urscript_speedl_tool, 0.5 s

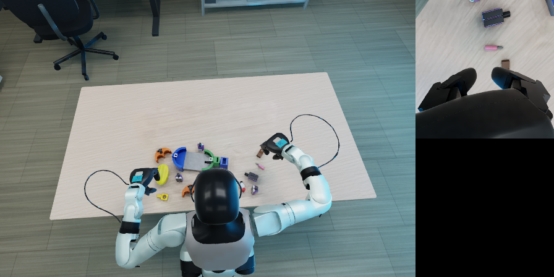R 251 937 421, 1 100 -2, -77 2 64, 20, tips -11 68 125, -10 95 123, -47 42 56. L -234 945 297, 31 95 -2, 20 -4 98, 31, tips 11 62 126, 12 100 130, 46 40 54. Camera 1105, -2 88 47, 100 2 0

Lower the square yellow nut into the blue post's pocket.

speedl(in_tool([-0.002, -0.001, 0.000, 0.00, -0.01, 0.02]), a=5) # right
rq_move(185) # right
set_thumb([0.000, 0.000, 0.000]) # right
set_index([0.000, 0.000, 0.000]) # right
set_middle([0.000, 0.000, 0.000]) # right
speedl(in_tool([0.048, -0.019, 0.108, 0.09, 0.14, -0.01]), a=5) # left
rq_move(182) # left
set_thumb([0.000, 0.000, 0.000]) # left
set_index([0.000, 0.000, 0.000]) # left
set_middle([0.000, 0.000, 0.000]) # left
